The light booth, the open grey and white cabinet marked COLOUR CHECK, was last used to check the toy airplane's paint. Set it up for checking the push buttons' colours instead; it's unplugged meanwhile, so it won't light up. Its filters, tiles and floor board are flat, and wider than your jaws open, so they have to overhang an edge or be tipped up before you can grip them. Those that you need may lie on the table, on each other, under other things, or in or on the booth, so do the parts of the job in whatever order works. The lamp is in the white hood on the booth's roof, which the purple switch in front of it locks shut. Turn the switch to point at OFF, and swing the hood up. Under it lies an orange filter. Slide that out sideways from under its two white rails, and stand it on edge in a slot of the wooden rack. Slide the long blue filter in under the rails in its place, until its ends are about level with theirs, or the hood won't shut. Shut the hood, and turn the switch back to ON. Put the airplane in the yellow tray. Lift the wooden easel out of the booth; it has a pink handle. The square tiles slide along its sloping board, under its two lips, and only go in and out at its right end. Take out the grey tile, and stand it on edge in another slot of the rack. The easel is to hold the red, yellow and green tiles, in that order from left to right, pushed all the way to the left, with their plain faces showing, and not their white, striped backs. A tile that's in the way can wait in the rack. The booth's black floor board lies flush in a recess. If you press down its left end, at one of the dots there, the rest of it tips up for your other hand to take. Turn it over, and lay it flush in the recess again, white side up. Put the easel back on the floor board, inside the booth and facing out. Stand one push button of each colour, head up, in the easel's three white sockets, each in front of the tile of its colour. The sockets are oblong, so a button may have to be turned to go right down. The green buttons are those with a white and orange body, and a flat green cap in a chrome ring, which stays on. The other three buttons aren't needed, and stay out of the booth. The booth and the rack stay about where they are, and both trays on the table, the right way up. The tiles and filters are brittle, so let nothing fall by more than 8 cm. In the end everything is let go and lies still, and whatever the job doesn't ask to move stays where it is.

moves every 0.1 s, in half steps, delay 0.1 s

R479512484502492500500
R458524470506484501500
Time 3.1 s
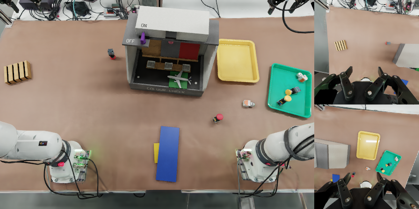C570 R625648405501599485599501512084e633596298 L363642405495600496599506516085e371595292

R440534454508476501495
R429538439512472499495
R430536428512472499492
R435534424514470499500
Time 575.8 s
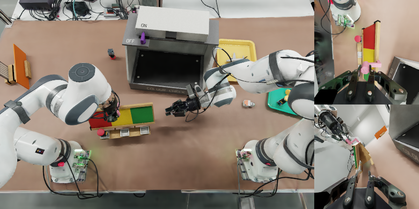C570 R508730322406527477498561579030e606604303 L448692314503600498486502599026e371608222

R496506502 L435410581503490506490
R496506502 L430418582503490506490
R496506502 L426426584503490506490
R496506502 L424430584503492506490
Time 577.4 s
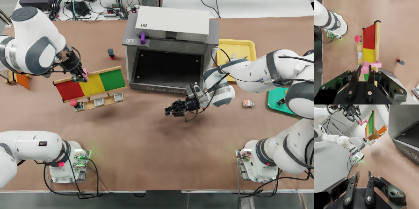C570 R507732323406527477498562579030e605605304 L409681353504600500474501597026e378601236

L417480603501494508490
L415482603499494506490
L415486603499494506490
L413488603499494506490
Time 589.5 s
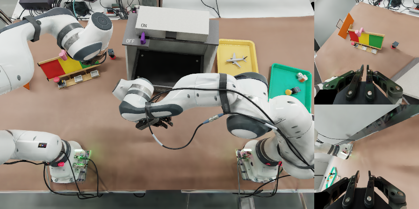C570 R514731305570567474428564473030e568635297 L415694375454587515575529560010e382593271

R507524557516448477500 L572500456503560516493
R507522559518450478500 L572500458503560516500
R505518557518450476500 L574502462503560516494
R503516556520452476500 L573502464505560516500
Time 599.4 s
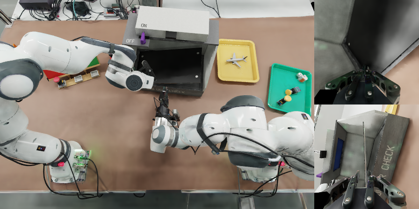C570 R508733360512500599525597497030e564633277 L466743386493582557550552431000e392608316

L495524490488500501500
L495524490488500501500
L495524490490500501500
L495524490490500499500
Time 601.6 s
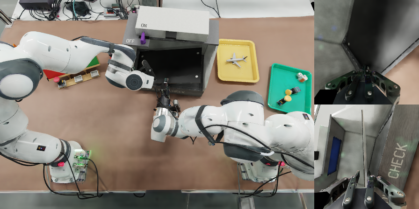C570 R511733375514498599525597498030e564635282 L466743386493582556550552431000e392608316

R491512515498494500500 L495524490490500499500
R489512511498494500500 L495524490490500499500
R489512511498494500500 L495524490490500499500
R489512511498494500500 L495524490490500499500
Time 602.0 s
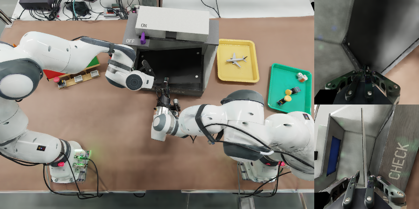C570 R510733375513498599525597498030e564635283 L466743386493582556550552431000e392608316

R493510511 L495524490490500499500
R495508510 L495524490490500499500
R497504506 L495524490490500499500
R499504506 L495524490490500499500
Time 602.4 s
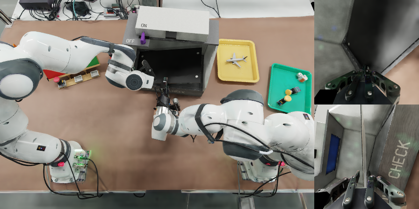C570 R509734376511499599526597499030e564635283 L466743386493582556550552431000e392608316

R499504506 L495524490490500499500
R499504506 L495524490490500499500
R500504504 L495524490490500499500
R500504504 L495524490490500499500
R500504504 L495524490490500499500
R502504504 L495524490490500499500
R502504504 L495524490490500499500
R502504504 L495524490490500499500
R502504504498500502470 L495524490490500499500
R502504504498500502470 L495524490490500499500
R502504504500500502471 L495524490490500499500
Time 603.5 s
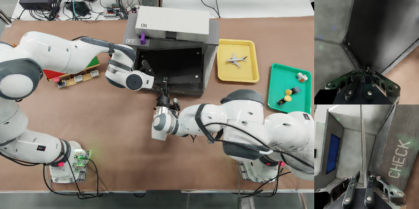C570 R509735376511500599525597497008e564635283 L466743386493582556550552431000e392608316

R502496500502502502487 L495524490490500499500
R502496498502502502495 L495526488490500501500
R502496498502502500495 L495526488490500501500
R502496498502502500495 L495526488490500501500
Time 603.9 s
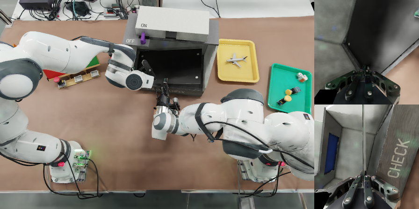C570 R509735376511500599525597497004e564635284 L466742386493582556550552431000e392608316

R502496498 L495526488490500501500
R502496498 L495526488490500501500
R502496498 L495526488490500501500
R502496498 L495526488490500501500
R502496498 L495526488490500501500
R502496498 L495526488490500501500
R502496498 L495526488490500501500
L495526488490500501500
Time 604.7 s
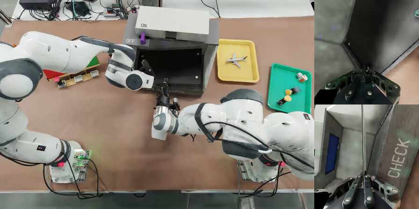C570 R509734376511499599525597498004e564636284 L466743386493582556550552431000e392608316

L495526488490500501500
L495526488490500501500
L495526488490500501500
L495526488490500501500
L495526488490500501500
L495526488490500501500
L495526488490500501500
L495526488490500501500
L495526488490500501500
L497500484490500501500
L500476480490500501500
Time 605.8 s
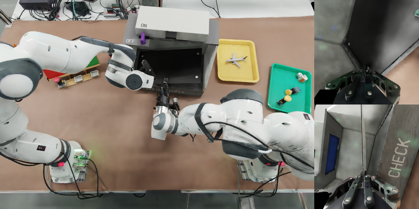C570 R509734376512499599524597498004e564636284 L466743386493582556550552431000e392608316

L502450476490500501500
L504424474494500499500
L501402470
L493388463
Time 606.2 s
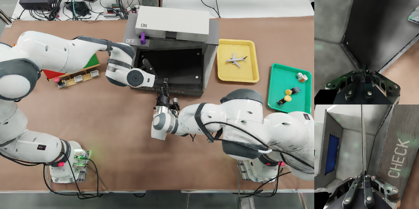C570 R509734376512499599524597498004e564636284 L469739383493586551552547428000e391606313

L481390446
L470398433504502502500
L460404426506502505500
L456408426506502505500
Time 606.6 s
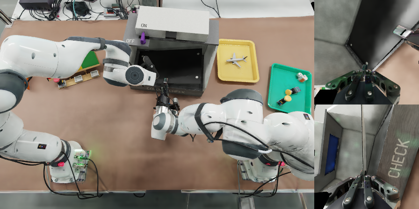C570 R509734376512499599524597498004e564636284 L470727376494586550552546428000e389600300

R504492496501498512495 L448408435506502505500
R509486495502500526495 L439408442508502503500
R513478489502500540495 L423410465510502503500
R514470483504498549495 L411412480510502503500
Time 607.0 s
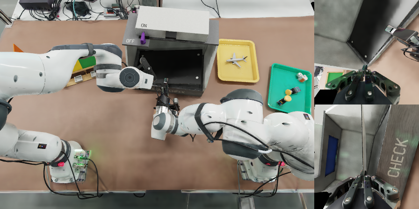C570 R510734376513500599517599498004e564635283 L465717367494587549551545427000e387595283

R508468455503498538495 L404418495510500503500
R501468426502498526495 L403422505508500501500
R495470403503496516495 L407428510508500501500
R490470391503496510495 L409430510506502499500
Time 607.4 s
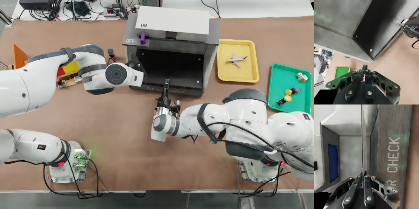C570 R510731368514500599504600499004e565632280 L451707370491586550551547428000e383593266

R490472391501494508495 L413434508506502499500
R491472397501496508495 L415434506506502497500
R493472401501496508495 L415434504506502497500
R492470405501496506495 L415434502504502496500
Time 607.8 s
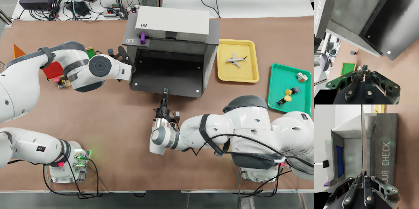C570 R508730354513500599503600499004e566631275 L441701373491586551551548428000e379593259

R492470405501496506495 L418434501504504496500
R490470405501496506495 L418434501
R491470403501496506495 L418436499
R489470403502496504495 L418436497
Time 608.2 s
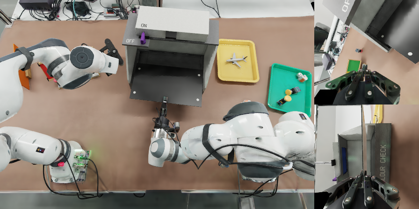C570 R507727340513500599502600500004e567630269 L429693377492585552551548428000e374594253

R487470402 L426442493
R484470404 L435446490
R480470404 L457460484
R478472406 L478472480
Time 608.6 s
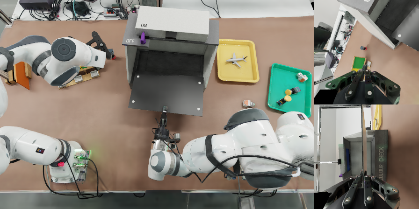C570 R507725325512500599502600500004e568629264 L419687380492585552551549429000e370595248

R476472406e502502478 L492482475
R476472406500500504495e500504478 L498486476
R469464419489504507495 L498486476
R462456436479508510495 L496486478
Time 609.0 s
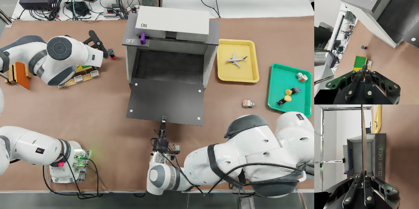C570 R505722310513502599501600497004e569628261 L418687379492585552551548429000e368596246

R455442462467514513495 L494486481
R451428482458518516495 L493486485
R450424496452518518495 L495492491
R448426501448518519495 L498496496
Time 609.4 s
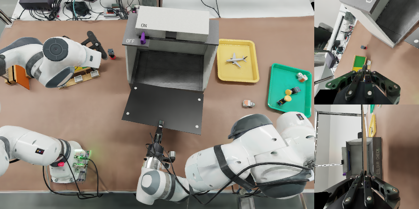C570 R500713306523522595495598479004e573623263 L417685376493585553550548429000e367597243

R447428503448518521495
R446432499448516521495 L504504504
R444434497450516522495 L503504506
R444436495450516522495 L503504506
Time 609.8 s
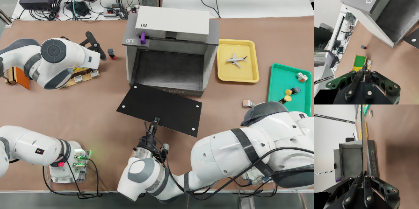C570 R495703306530548583483588455004e578616268 L417684376493585553550549429000e367598242

R444440495452518522495 L503504506
R444444497452518524495 L503504506
R446450499455520526495 L503504506
R446456501457522528495 L503504506
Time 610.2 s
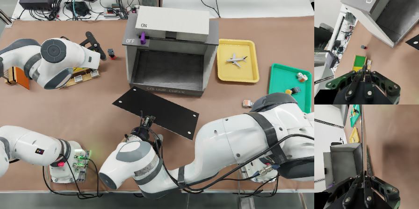C570 R490695305533569564470572438004e580614273 L417685376493585553550548429000e367597242

R449462504459522530495 L503502506
R451466504461524533495 L503498506
R455470506463524535495 L503496506
R459472506463526535495 L503496506
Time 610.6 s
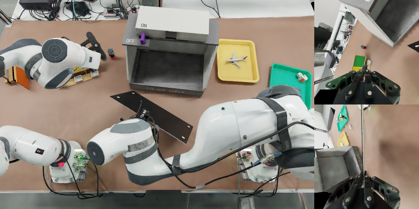C570 R486693305531583546455556430004e581613278 L417685376493585552550548428000e367597243

R461472507465528535495 L502496504
R465472507467528535495
R469476505477522528495
R471476505479522528495
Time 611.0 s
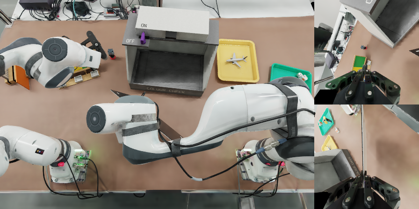C570 R482690306523594524439534428004e584611282 L418685377493585552550548428000e367597243

R474480502480524526495
R478482500482522524495
R482482504486522523495
R486484505486520521495
